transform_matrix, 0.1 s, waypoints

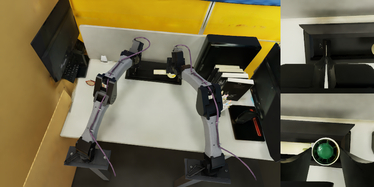R 594 -122 87, 78 3 -62, 4 -100 1, 59. L 591 131 91, 65 -3 -76, -4 -100 0, 1. Camera -189 46 957, 54 3 -84, 10 -99 3
right matrix: 0.620 0.042 0.784 0.594 0.036 -0.999 0.026 -0.122 0.784 0.012 -0.620 0.087; gripper: 0.059
left matrix: 0.758 -0.043 0.651 0.591 -0.031 -0.999 -0.029 0.131 0.652 0.002 -0.759 0.091; gripper: 0.001

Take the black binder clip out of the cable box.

right matrix: 0.612 0.045 0.790 0.592 0.032 -0.999 0.032 -0.119 0.790 0.006 -0.613 0.096; gripper: 0.018
left matrix: 0.751 -0.040 0.660 0.592 -0.030 -0.999 -0.026 0.130 0.660 -0.001 -0.751 0.099; gripper: 0.000
